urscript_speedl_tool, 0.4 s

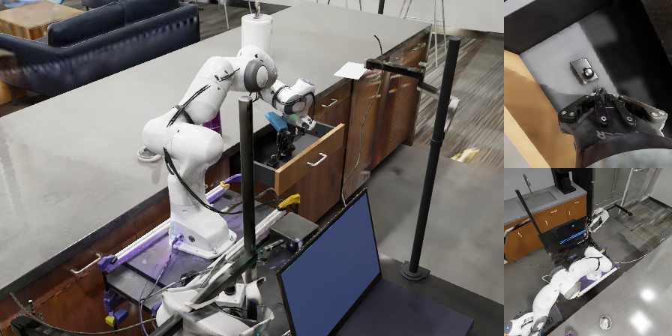R 119 1142 1980, -29 96 -4, -36 -7 93, 11. Camera 1029, 0 52 86, 100 0 0

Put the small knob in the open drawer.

speedl(in_tool([0.010, -0.030, -0.045, 0.09, 0.00, 0.06]), a=5)
rq_move(124)
